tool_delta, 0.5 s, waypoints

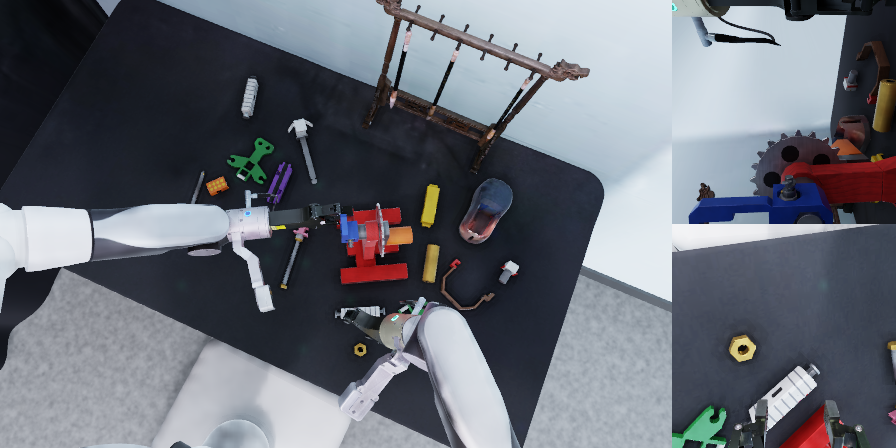R 47 937 35, -35 93 9, -78 -35 52, 45. L 16 863 231, 99 1 11, -1 100 1, 23. Camera 1029, 0 97 24, 100 0 0

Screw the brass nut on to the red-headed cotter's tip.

R522472525536501442501 L506500501500501500477
